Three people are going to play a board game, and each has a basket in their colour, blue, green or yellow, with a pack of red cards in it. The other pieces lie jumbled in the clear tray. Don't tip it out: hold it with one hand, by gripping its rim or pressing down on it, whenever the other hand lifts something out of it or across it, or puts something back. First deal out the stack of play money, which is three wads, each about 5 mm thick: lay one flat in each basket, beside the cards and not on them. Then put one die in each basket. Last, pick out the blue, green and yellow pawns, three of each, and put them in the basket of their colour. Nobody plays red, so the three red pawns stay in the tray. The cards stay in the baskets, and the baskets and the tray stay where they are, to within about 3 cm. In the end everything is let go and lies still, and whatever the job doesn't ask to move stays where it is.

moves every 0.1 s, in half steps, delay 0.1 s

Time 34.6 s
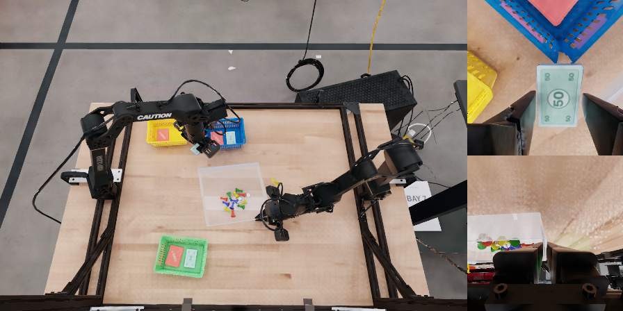C565 R518752308423563488512497401002 L462740376500600500583500444033

L391486599498404499500
L402488577500416500500
L424492554500436500500
L451494531500462500500
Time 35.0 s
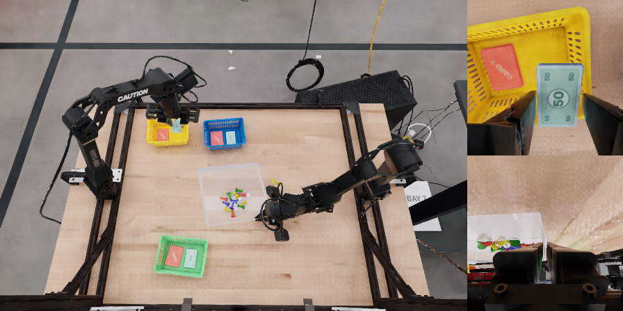C565 R518752308423563488512497401002 L443737393499600500600501501033

L479498512500486500500
L496500502
hold
hold
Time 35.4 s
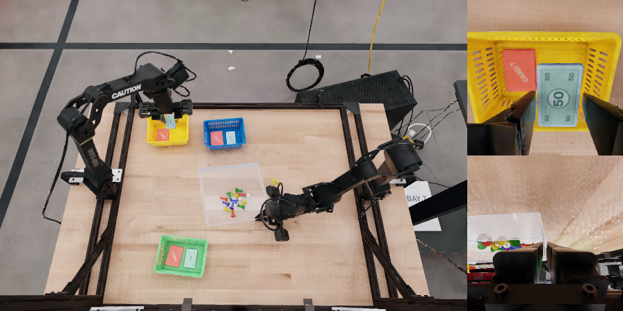C565 R518752308423563488512497401002 L441737394499600500600501507033

hold
L501512498
L504524495
L505530494
L504530495
L504530495
